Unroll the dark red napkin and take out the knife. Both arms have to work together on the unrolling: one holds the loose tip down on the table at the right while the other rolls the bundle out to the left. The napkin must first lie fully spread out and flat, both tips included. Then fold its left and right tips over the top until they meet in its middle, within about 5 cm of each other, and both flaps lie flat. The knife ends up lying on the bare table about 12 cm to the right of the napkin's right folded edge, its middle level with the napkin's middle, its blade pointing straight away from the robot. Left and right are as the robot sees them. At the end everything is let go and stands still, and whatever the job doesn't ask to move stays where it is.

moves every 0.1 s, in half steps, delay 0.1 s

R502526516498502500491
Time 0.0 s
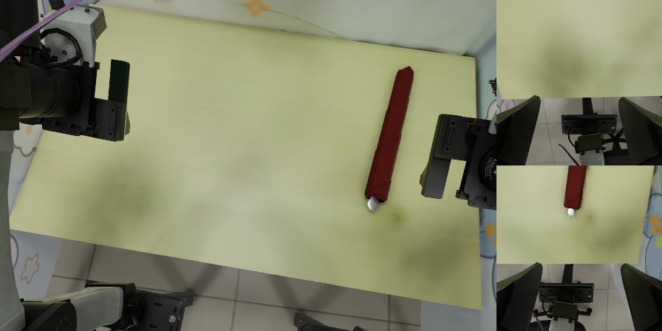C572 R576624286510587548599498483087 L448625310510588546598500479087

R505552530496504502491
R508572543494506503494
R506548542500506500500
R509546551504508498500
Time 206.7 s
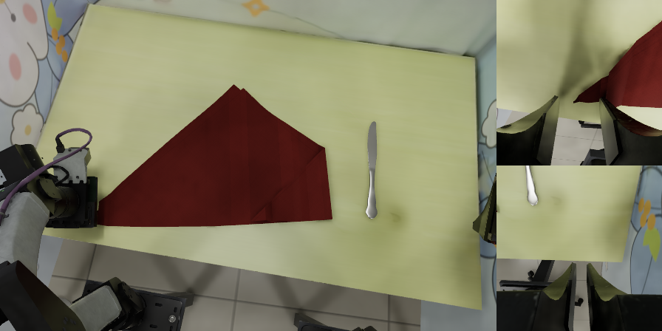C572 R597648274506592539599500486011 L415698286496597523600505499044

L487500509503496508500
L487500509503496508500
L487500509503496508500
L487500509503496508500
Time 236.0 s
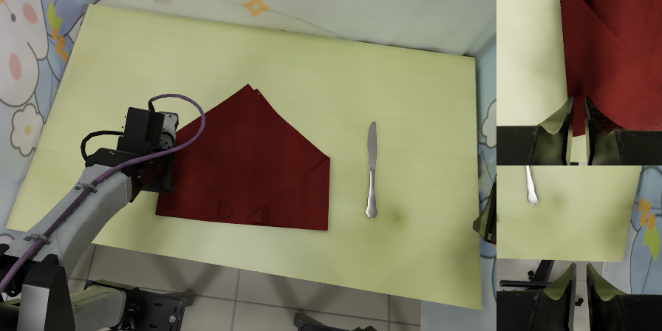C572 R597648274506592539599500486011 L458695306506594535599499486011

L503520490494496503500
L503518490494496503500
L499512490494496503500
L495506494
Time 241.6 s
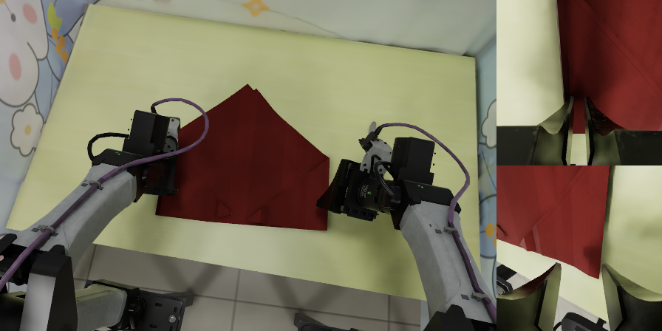C572 R543688291458584534588547491033 L458698304504595531599500488011

R459504496497508448479 L500502502
R472498503500512442488 L500504502
R477494508502516439500 L500504502
R477490514504516439500 L502504502
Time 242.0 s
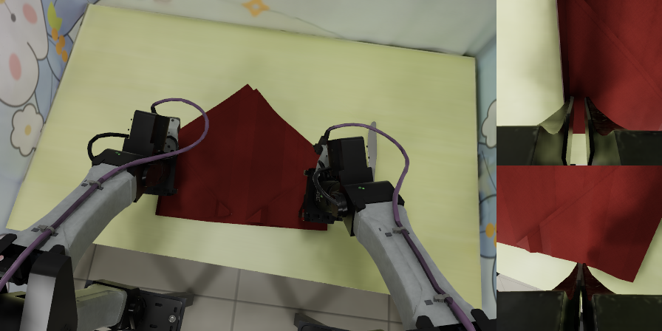C572 R530692288474593526596528496000 L458698304504595531599500488011

R480488516502518439500 L500504502
R501494512501518452500 L500504502
R511502505500518458500 L502504502
R516506502500516462500 L500504502
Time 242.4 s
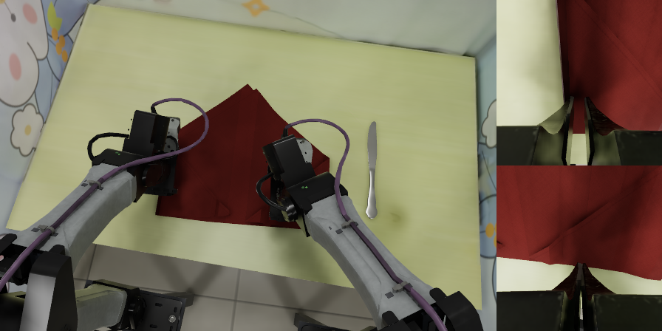C572 R520692289494596528600508496000 L458698304504595531599500488011

R515504509501514466500 L502502502
R513504509503510474500 L502504502
R521502512504510479500 L500504502
R523504512504508483500
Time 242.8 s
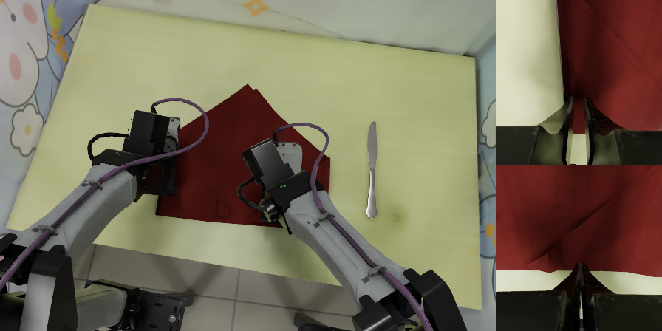C572 R519696288504597526600498493000 L458698304504595531599500488011

R519506512505506485500 L500504502
R517504512505504487500 L502504502
R519506512505504487500 L502504502
R519510512507504487500 L500504502
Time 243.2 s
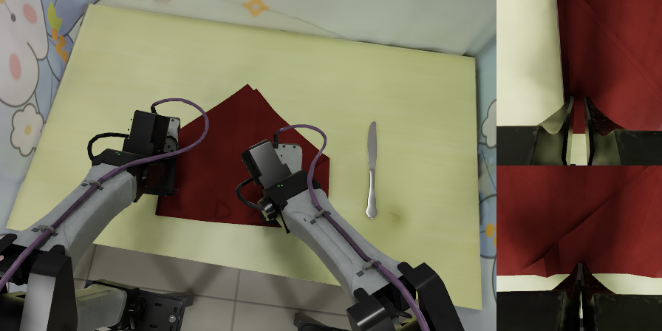C572 R520697288506597524600496491000 L458698304504595531599500488011

R519512512507504489500
R519508510507504487500 L500504502
R519504510505504487500 L502502502
R519502510505504487500 L502502502
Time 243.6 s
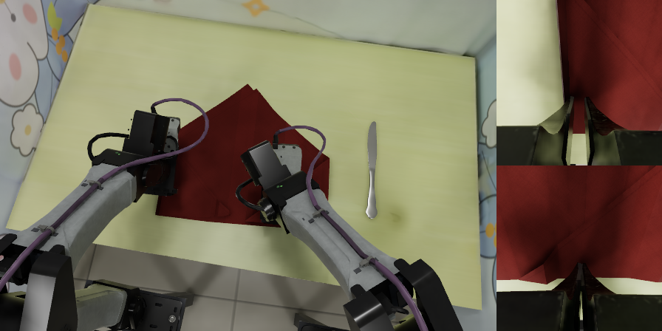C572 R520698288506597525600496491000 L458698304504595531599500488011

R519502510505504489500 L500504502
R519502510505504489500 L500504502
R519502510505504489500 L502504502
R519502510505502489500 L502504502
